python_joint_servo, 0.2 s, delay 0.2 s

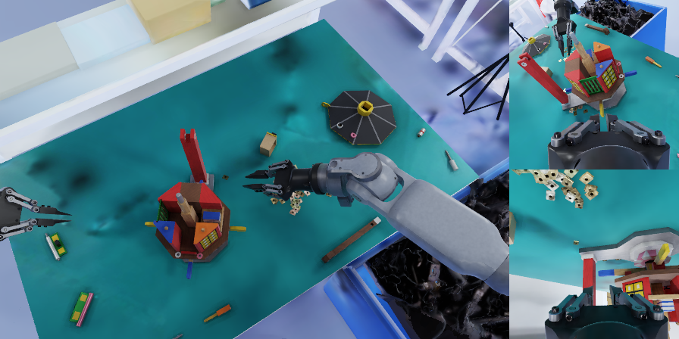R joints -17 42 -33 91 -135 15 31, 528 -16 123, 29 82 -49, -94 33 0, 24. L joints -65 -10 109 -82 -46 -31 72, 436 347 245, 9 -71 -70, -92 20 -32, 10. Camera 167 11 906, 45 -5 -89, -12 -99 0
right.servo_j([-0.298, 0.731, -0.570, 1.592, -2.356, 0.263, 0.535])
right.gripper.move(0.024)
left.servo_j([-1.128, -0.176, 1.899, -1.424, -0.801, -0.547, 1.259])
left.gripper.move(0.010)

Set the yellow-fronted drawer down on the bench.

right.servo_j([-0.161, 0.783, -0.747, 1.222, -2.265, 0.058, 0.457])
left.gripper.move(0.009)
